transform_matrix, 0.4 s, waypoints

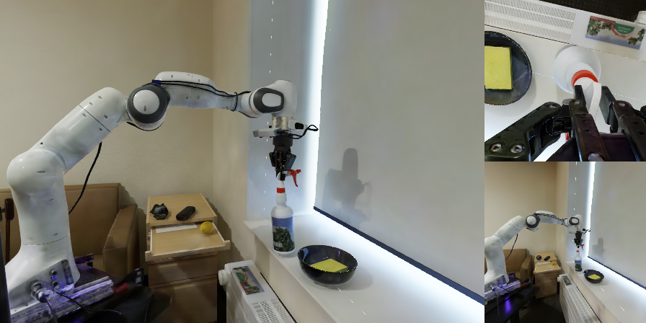R 551 -501 302, -6 2 -100, 56 83 -2, 21. Camera -380 -805 479, 89 44 -13, 45 -89 1
matrix: -0.823 0.564 -0.061 0.551 0.565 0.825 0.016 -0.501 0.059 -0.021 -0.998 0.302; gripper: 0.021

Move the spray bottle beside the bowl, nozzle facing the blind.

matrix: -0.835 0.547 -0.050 0.548 0.547 0.837 0.014 -0.509 0.049 -0.016 -0.999 0.290; gripper: 0.000
